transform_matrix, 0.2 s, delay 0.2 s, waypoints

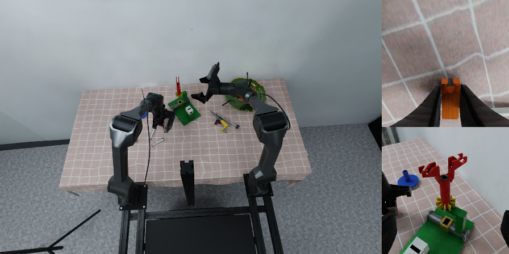R 441 -64 211, 42 80 -42, 88 -47 -1, 100. L 368 148 24, 1 3 -100, -94 35 0, 16. Camera -187 8 1011, 46 -2 -89, -8 -100 -2
right matrix: 0.209 0.883 0.420 0.441 0.365 -0.469 0.804 -0.064 0.908 -0.014 -0.420 0.211; gripper: 0.100
left matrix: -0.348 -0.937 0.005 0.368 -0.937 0.348 0.026 0.148 -0.026 0.004 -1.000 0.024; gripper: 0.016

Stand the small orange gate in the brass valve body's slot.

right matrix: 0.212 0.879 0.428 0.441 0.372 -0.477 0.796 -0.064 0.904 -0.009 -0.428 0.212
left matrix: -0.354 -0.935 -0.012 0.364 -0.935 0.354 0.021 0.145 -0.016 0.019 -1.000 0.014; gripper: 0.000
